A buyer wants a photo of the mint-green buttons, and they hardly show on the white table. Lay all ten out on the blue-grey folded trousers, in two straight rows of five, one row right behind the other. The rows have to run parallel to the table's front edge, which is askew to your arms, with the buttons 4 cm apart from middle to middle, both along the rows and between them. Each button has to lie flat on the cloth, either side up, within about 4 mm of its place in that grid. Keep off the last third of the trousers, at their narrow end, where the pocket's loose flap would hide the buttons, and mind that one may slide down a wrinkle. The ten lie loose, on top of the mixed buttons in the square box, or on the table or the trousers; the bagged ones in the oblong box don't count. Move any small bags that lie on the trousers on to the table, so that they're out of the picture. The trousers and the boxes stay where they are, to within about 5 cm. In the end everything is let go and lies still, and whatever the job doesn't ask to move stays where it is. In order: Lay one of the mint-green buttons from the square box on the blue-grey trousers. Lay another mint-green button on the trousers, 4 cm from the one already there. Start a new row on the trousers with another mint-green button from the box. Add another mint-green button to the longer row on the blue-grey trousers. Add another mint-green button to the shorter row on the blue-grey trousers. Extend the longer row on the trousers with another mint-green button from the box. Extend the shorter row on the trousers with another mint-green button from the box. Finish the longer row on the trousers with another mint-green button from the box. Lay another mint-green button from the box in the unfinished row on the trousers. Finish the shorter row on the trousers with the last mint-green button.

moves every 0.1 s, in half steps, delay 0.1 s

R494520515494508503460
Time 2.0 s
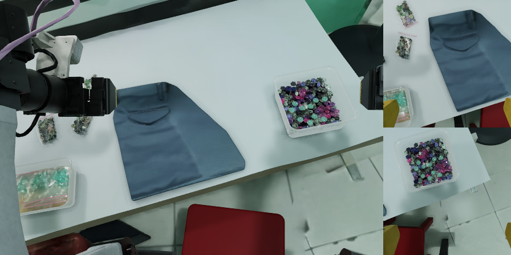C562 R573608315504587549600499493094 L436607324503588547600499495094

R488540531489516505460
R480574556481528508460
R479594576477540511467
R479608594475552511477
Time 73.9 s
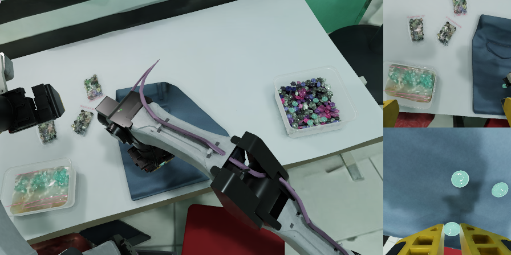C562 R460670312500600502582499557013 L410607316486588545595499532094

R492488499
R494486499
R494486499
R494486499
R494486499
R494486499
R494486499
R494488499
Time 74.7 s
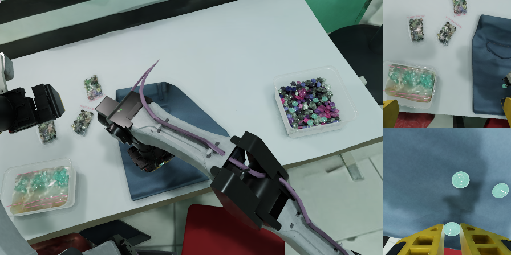C562 R460670312500600502583499556013 L410607316486588545595499532094

R494488499
R496488502
R498488504
R498488504
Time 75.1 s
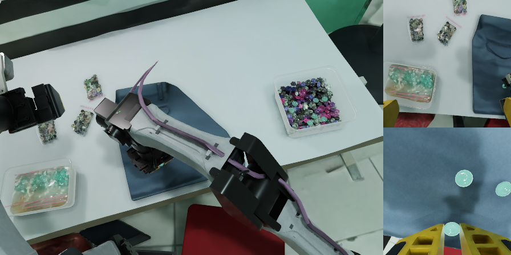C562 R459670312500600503583498556013 L410607316486588545595499532094

R498488504
R498488504
R498488504
R498488504
R498488504
R498488504
R498488504
R498488504
R498496504
R496504504
R496510504
R498516502
R500520498
R500520498
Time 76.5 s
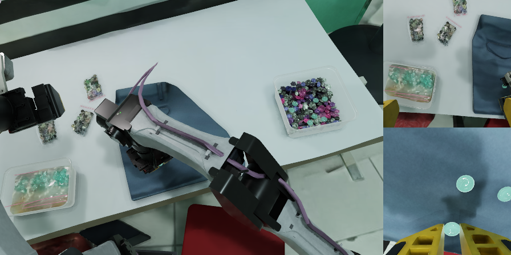C562 R459672312500600503583498556013 L410607316486588545595499532094

R498516500
R498508500
hold
hold
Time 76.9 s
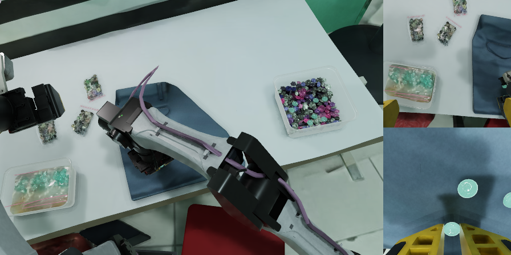C562 R458674312499600504583499556013 L410607316486588545595499532094

R502502498
R502502498
hold
hold
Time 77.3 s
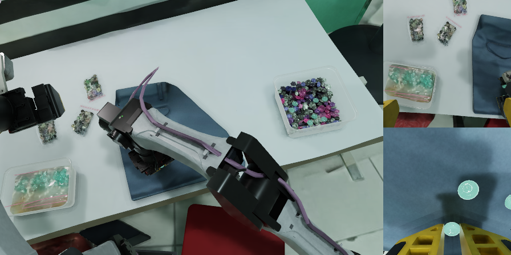C562 R459674312500600503583498556013 L410607316486588545595499532094

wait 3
R500496498
R500496500
R500494500
R500492502
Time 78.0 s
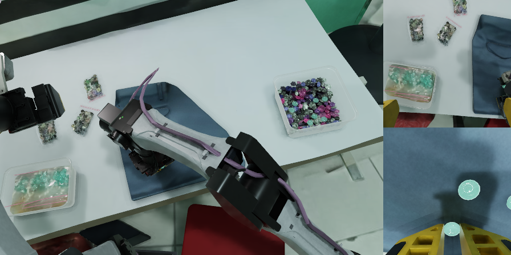C562 R459675312500600503583498556013 L410607316486588545595499532094

R500492500
R498492502
R500492502
R498492502
R500492502
R498492502
R498492500
R500492502
R500492502
R500492502
R498492502
R498492502502500502514
R500492502500500502510
R500492502500500502505
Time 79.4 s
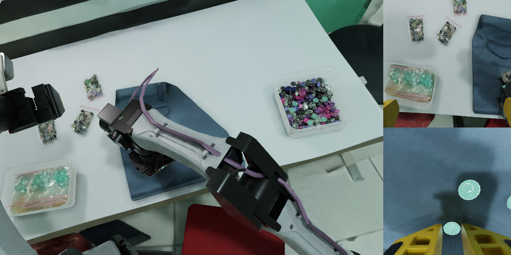C562 R459675312500600503583498556024 L410607316486588545595499532094

R500494500
R500494500
R500494500
R500494500
R500460500
R500426502
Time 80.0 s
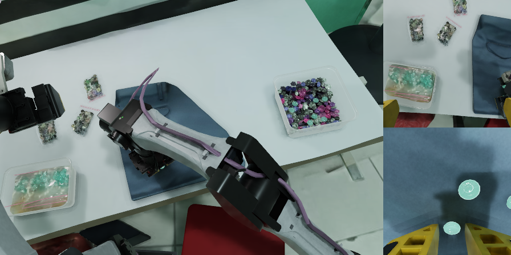C562 R459675312500600504583498556023 L410607316486588545595499532094

R529410511500504502500
R562416517496510500500
R620448524489516493500
R655468537487520490500
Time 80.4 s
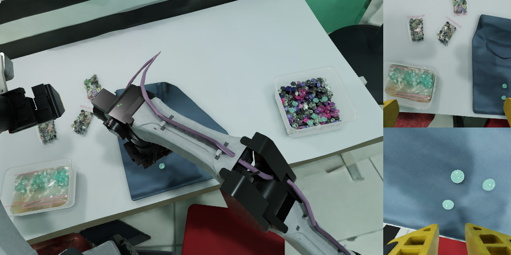C562 R464661315497600506585500552023 L410607316486588545595499532094

R670480543485520492500
R664480545488518497500
R654478543490514499500
R648478541490512499500
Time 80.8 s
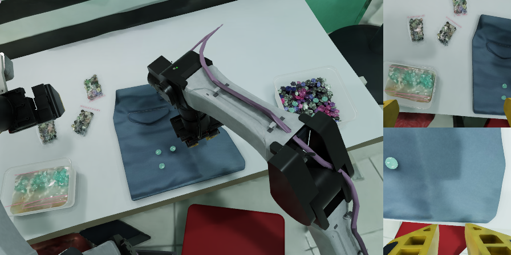C562 R493656323502600500593498538023 L410607316486588545595499532094

R648480541488512501500
R651482537486512500500
R653484531484510498500
R652482529484510498500
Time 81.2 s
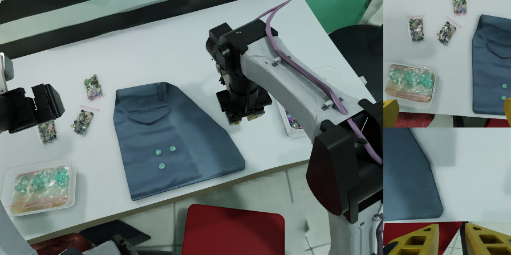C562 R519653333502600498597498525023 L410607316486588545595499532094

R642484526484508500500
R634484529488506501500
R622496528486504500500
R614514525482504498500
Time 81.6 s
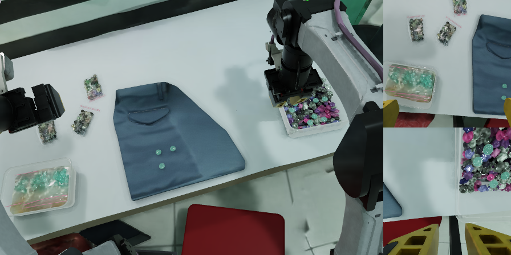C562 R542647339502600497599499515023 L410607316486588545595499532094

R591548514480502500500
R574570502480502500500
R542586489482500500500
R519596488486500500500
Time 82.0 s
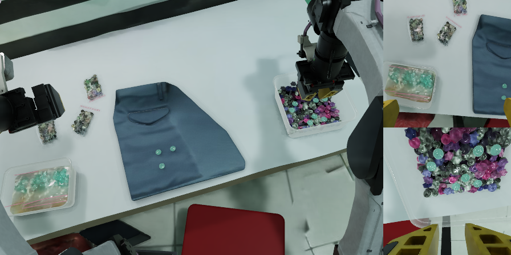C562 R556652341502600491600499509023 L410607316486588545595499532094

R505592491490498501500
R498580498
R498562504
R498552504
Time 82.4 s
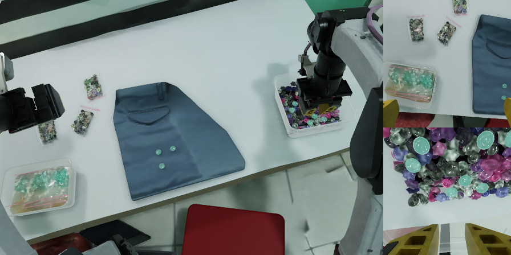C562 R556664338502599486600499509023 L410607316486588545595499532094

R497534506
R497522506
R500512504
R498510500
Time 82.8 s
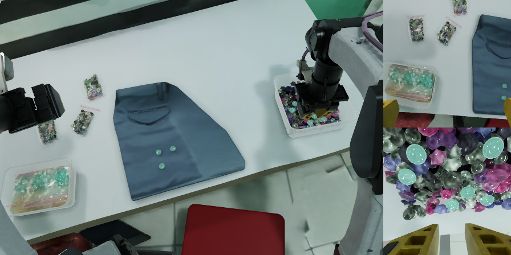C562 R556667339502599488600499509023 L410607316486588545595499532094

R498510498
R498510496
R498510496
R498510496
R498510496
R498510496
R498510496
R498510496
R498510496
R498510496
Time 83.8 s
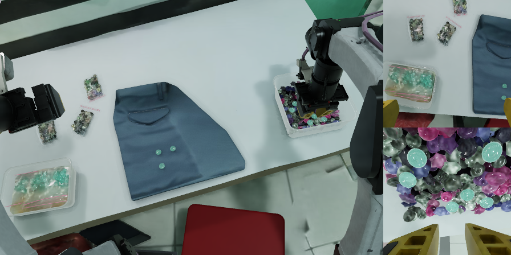C562 R556667339502599489600499509023 L410607316486588545595499532094

R498510496
R498508496
R498508496
R498506496
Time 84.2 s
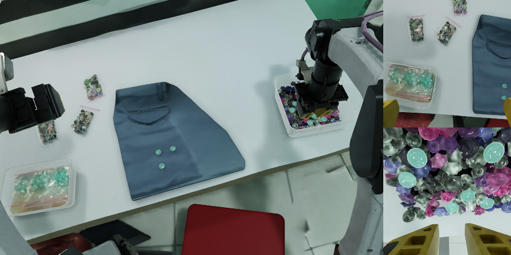C562 R556668339502599488599499510023 L410607316486588545595499532094

R498504496
R500502496
R500502496
R500502496
R498502496
R498502496
R500502496
R500514496
R500524496
R502528496
R502530498
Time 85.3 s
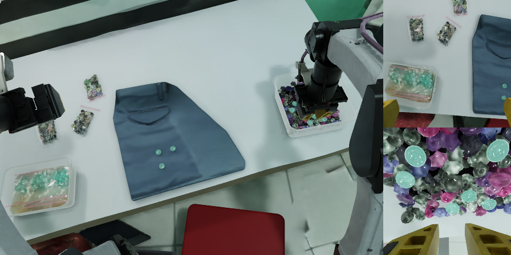C562 R556670338502599486599500511023 L410607316486588545595499532094

R504526502
R504524504
R503522506
R501520506
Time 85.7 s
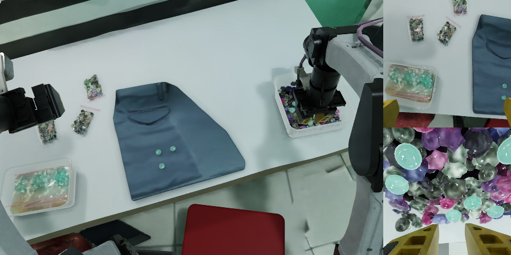C562 R556673337502599486599500511023 L410607316486588545595499532094

R502520504
R502516504
R502516502
R502512504
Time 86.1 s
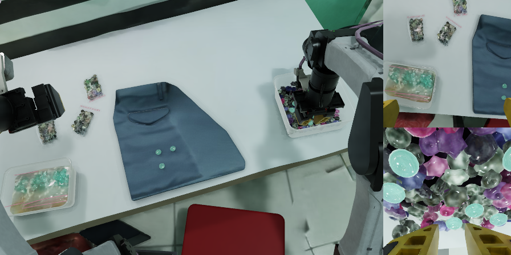C562 R556675338502599487599500511023 L410607316486588545595499532094

R502510502
R502508502
R504506502
R502506502
R502506502
R502506502
R502506502
R502506502
R502506502
R502506500
R502506500
R502506500
R502504500
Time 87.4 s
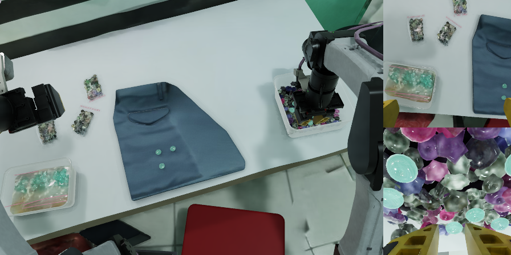C562 R556675338502599487599500511023 L410607316486588545595499532094

R500504500
R500504500
R500504500
R502504500
R502504500
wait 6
R500504500500500500486
R500504500500500500486
R500504500500500500493
hold
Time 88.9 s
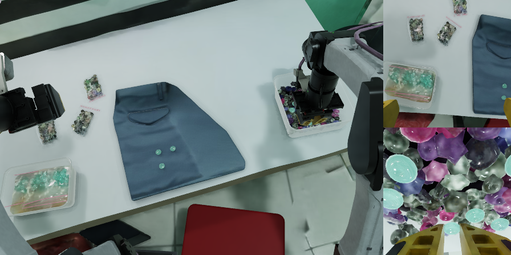C562 R557675338502599487599500511013 L410607316486588545595499532094

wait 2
R500468498500500500505
R500434498
R501398512502496500500
R499368526504494500500
R456376515504478502500
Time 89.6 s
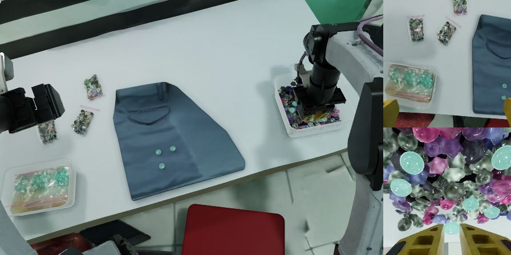C562 R556665342502599490599499512013 L410607316486588545595499532094

R413406488498464502500
R368454457492454501500
R343474450494448501500
R344486456502450504500
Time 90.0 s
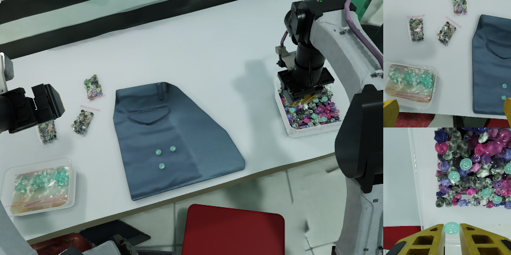C562 R539657341504600491594499533013 L410607316486588545595499532094

R352492459504454504500
R359496468507456507500
R358496476511458509500
R363502481511460509500
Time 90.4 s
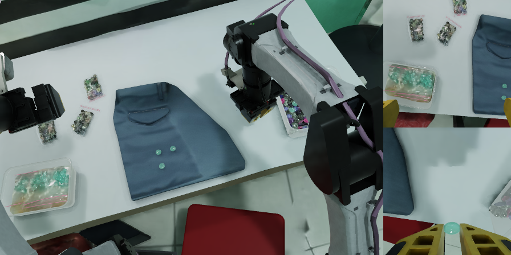C562 R515658333505600493582500557013 L410607316486588545595499532094

R367508485509462509500
R376506492509466509500
R384502495509468511500
R394498494509470511500
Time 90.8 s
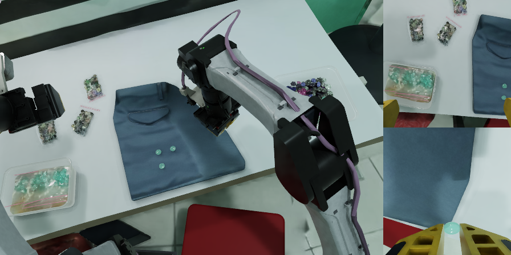C562 R495663330505600496568500573013 L410607316486588545595499532094

R402496493507472509500
R414498492507474509500
R422500491505478507500
R445508492504480504500
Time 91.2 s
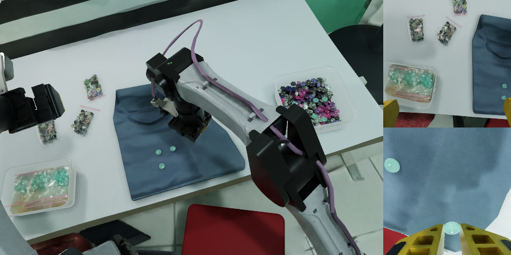C562 R482665328502600499557499582013 L410607316486588545595499532094

R456512497504484504500
R476516499504486504500
R483514504503488506500
R489508505504492504500
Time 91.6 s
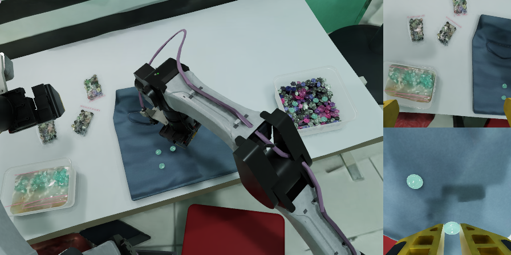C562 R478669327502600499551499586013 L410607316486588545595499532094

R490498503504494504500
R489490505504496504500
R492490501
R494490501
